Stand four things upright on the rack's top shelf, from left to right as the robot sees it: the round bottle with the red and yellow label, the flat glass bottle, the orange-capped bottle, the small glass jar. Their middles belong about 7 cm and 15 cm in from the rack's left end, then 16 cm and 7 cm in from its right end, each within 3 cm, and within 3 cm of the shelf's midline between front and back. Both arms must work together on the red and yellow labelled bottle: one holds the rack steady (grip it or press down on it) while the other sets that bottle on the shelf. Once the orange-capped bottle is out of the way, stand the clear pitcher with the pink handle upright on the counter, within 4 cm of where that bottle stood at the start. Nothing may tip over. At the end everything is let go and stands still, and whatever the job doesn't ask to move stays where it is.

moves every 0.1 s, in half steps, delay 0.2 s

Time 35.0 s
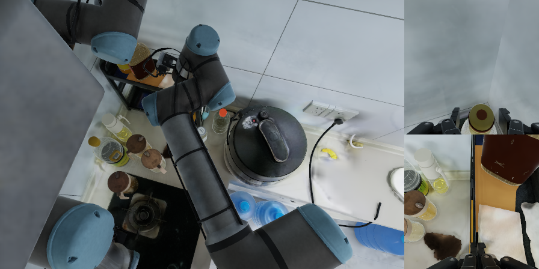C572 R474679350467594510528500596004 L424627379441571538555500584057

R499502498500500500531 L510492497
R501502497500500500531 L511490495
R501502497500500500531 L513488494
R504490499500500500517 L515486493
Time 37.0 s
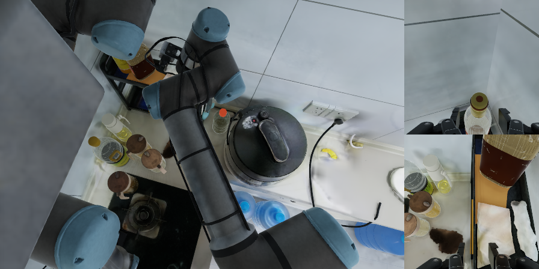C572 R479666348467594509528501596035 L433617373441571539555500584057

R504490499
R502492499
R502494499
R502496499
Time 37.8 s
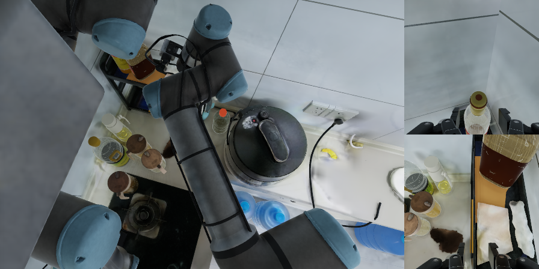C572 R479664348467594509528500596035 L434616373441571539555500584057

R508496498500504500500
R534482487499512498500
R574462468501526497500
R623438443501544496500
R670418413503560495500
R714406381503578495500
R676426399503564495500
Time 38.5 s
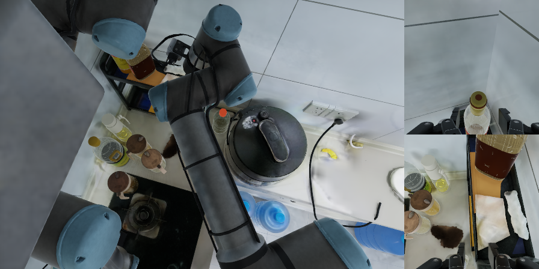C572 R487660344469594513537500593035 L434616373441571539555500584057

R698426371503574497500
R719430341506584498500
R677448369504570499500
R700452337506582500500
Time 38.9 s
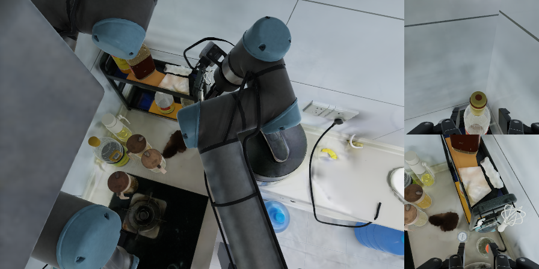C572 R510649331476595522562498578035 L434616373441571539555500584057

R712466308509592501500
R671478342509574501500
R683490315511584503500
R686506297514588504500
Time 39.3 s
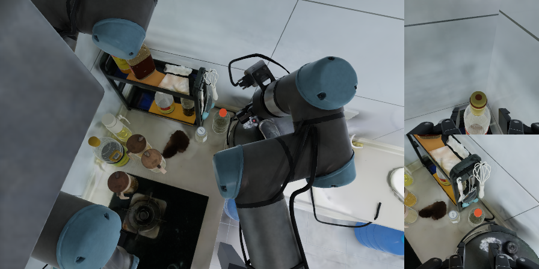C572 R535643312485594531585496553035 L434616373441571539555500584057

R645510335511572503500
R649522319512578505500
R643534315514578506500
R640546312517580507500
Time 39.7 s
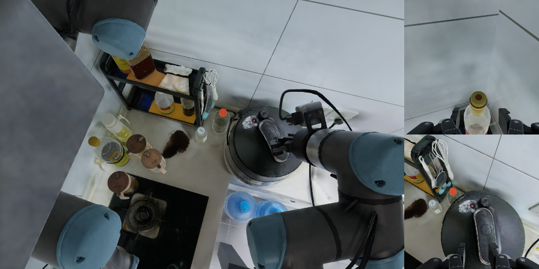C572 R556642289496592539598495521035 L434616373441571539555500584057

R630552319517578507500
R607552345514566506500
R579544383512550505500
R550532426507534502500
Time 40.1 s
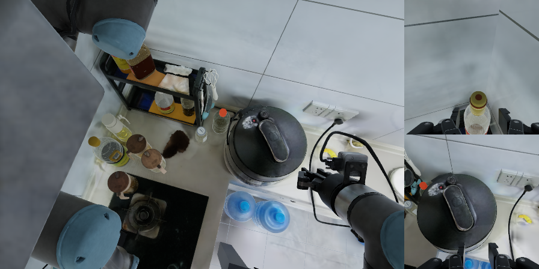C572 R572646267507590544599498489035 L434616373441571539555500584057

R529520458504520501500
R514512479503510501500
R508506491
R503504497
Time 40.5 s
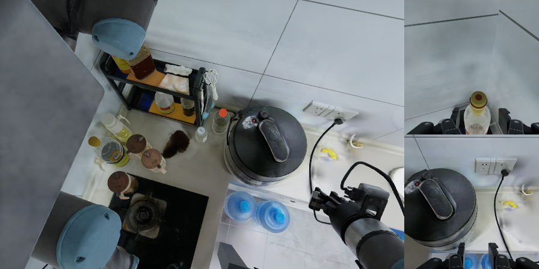C572 R580650256513588546596500473035 L434616373441571539555500584057

hold
hold
hold
hold
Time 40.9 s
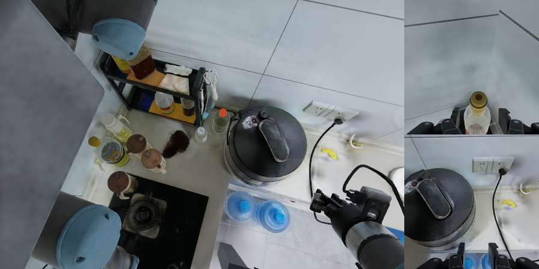C572 R580651255514588546596500471035 L434616373441571539555500584057

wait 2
L502502499498502501500
L509506495496506499500
L519514488489514499500
L533522479483522499500
L549532468475532500500
L564540457468542499500
L578546446462552499500
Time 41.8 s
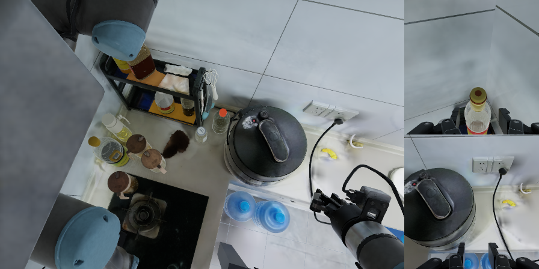C572 R580651256514588546596500471035 L436617371443572539559503581057

L588554435458562499500
L600560425456570499500
L609564413453578498500
L616568403451586498500
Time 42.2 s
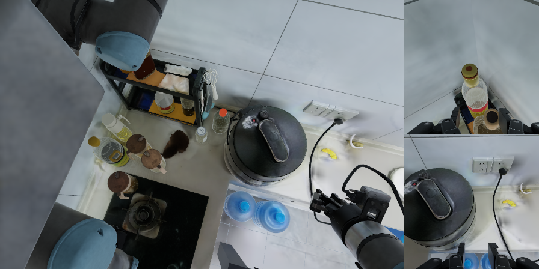C572 R580651256514588546596500471035 L444622365451578538574514566057

L621570391451592497500
L624570381451598497500
L626570373453602496500
L625570364455606495500
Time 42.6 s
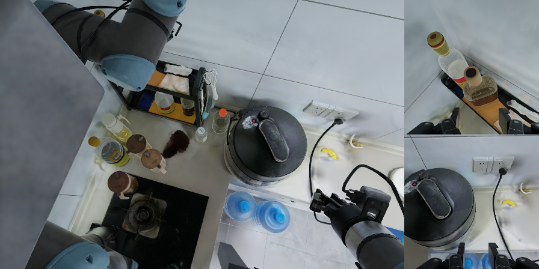C572 R580651256514588546596500471035 L457630354465586536591524533057

L623568359458608494500
L620566354460610494500
L615562351463608490500
L608558349467608489500
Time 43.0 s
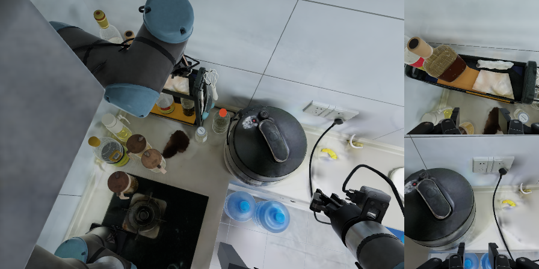C572 R580651256513588546596500471035 L472638339481593530596524487057

L602554351471604488500
L593548354477600486500
L584544360479594486500
L576538367483586486500
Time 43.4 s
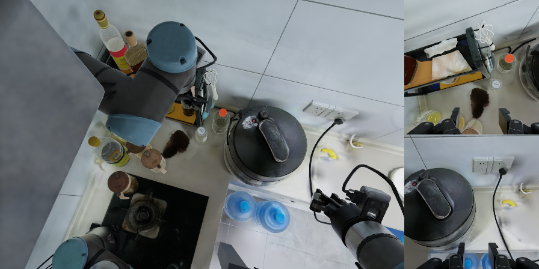C572 R580651256514588546596500471035 L485645321497598521581515443057

L567534379485578486500
L556528392489568487500
L547524408492558488500
L536518426493546490500
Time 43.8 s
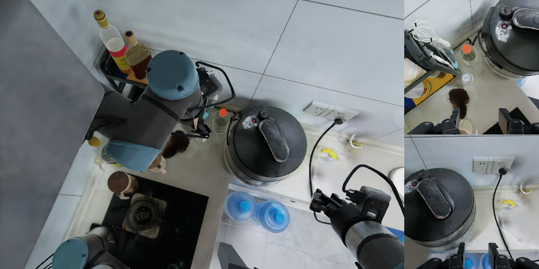C572 R580651256514588546596500471035 L495650305509599512556505417057

L526514448496532493500
L516510466496520495500
L510506480499512498500
L505504490499506498500
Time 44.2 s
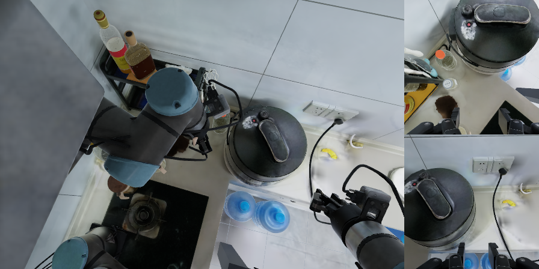C572 R580651256514588546596500471035 L499652296515599507538501407057

L503502495
hold
hold
hold
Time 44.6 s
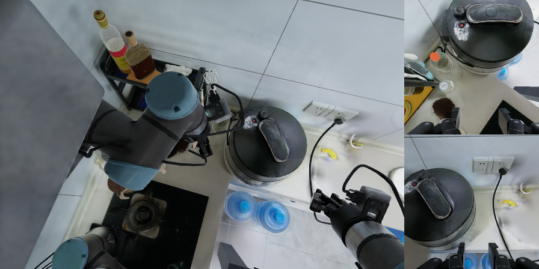C572 R580651256514588546596500471035 L500653294516599506534500406057

L503504503501502502500
L507510515501510504500
L515520533504520507500
L524534555505532511500
L533548578509546514500
L541564596510558518500
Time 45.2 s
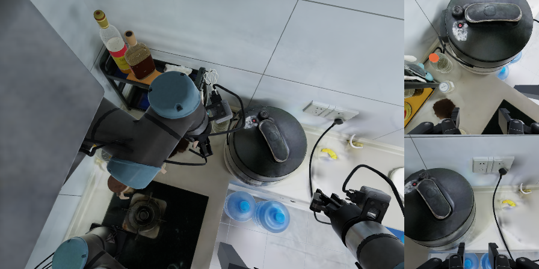C572 R580651256514588546596500471035 L501654295515599506530501405057

L548580613510568520500
L553596624511576522500
L558610633510582524500
L559622635508588527500
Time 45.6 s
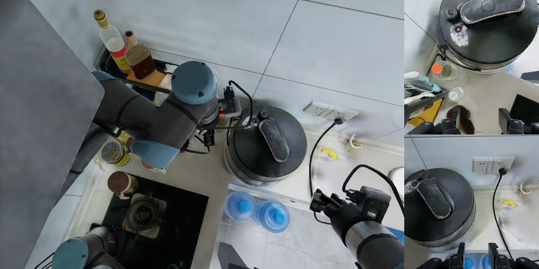C572 R580651256514588546596500471035 L505661306510599507508506401057

L559630635509590529500
L556636631507590529500
L551638624505588528500
L548636613502582527500
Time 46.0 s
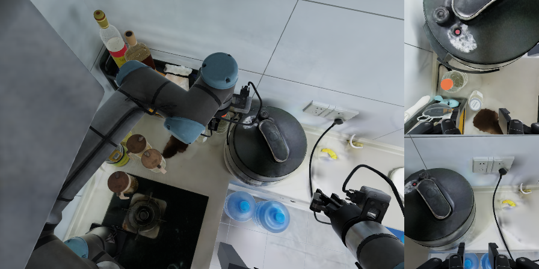C572 R580651256514588546596500471035 L512675321502600508472509404057

L542628600500574525500
L535614585498564521500
L527596567500552519500
L519572548500540513500
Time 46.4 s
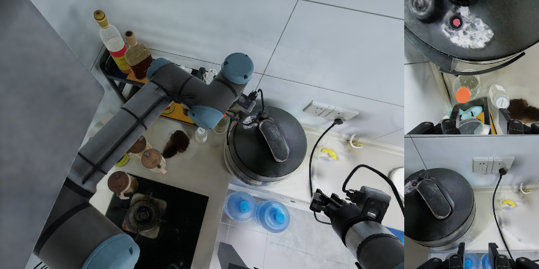C572 R580651256514588546596500471035 L518691335494599510440505420057

L514548531500526508500
L508528518499514504500
L505514511501508502500
L504508505
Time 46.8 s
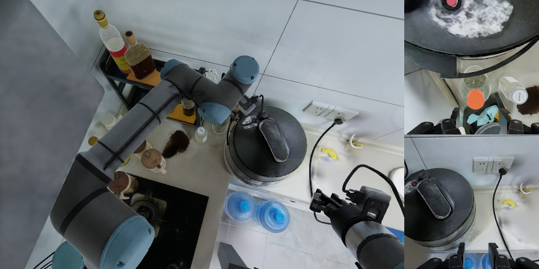C572 R580651256514588546596500471035 L520700342490599511427501432057

L501504504
L501502504
hold
hold
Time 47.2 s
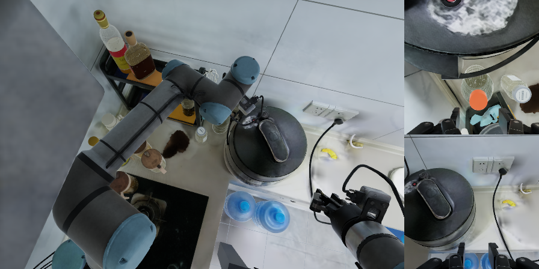C572 R580651256514588546596500471035 L521702342490599512425501434057

hold
hold
hold
hold
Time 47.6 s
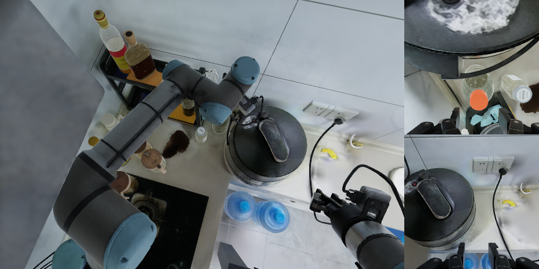C572 R580651256514588546596500471035 L521702343490599512425500434057

L501510497500500500494
L503522495498500501494
L503534495498500501494
L502544493
L500548494
L501550496
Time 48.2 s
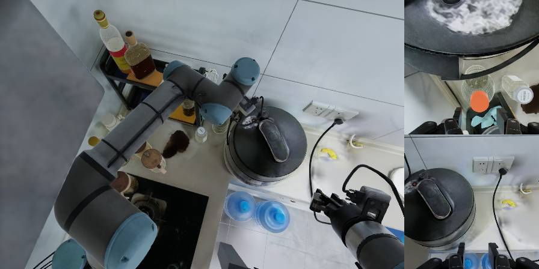C572 R580651256514588546596500471035 L521704343490599512425500434051

L501540496
L501538497
L499536498
L499530498
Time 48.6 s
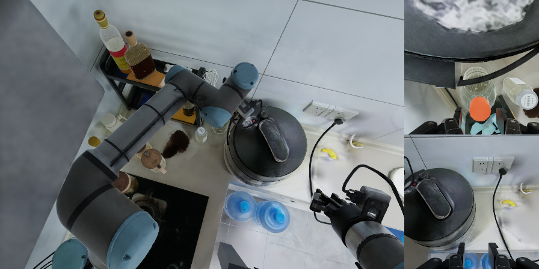C572 R580651256514588546596500471035 L521709342490599511425500434051

L499528498
L499526498
L499520498500498500460
L499514498500498500460
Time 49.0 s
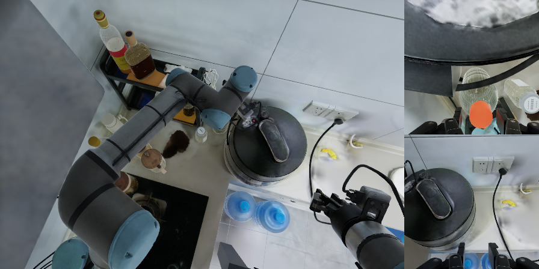C572 R580651256514588546596500471035 L522712342490599511425500434051

L499510498500500500460
L499506498
L499506498500500500466
L499504498500500500470
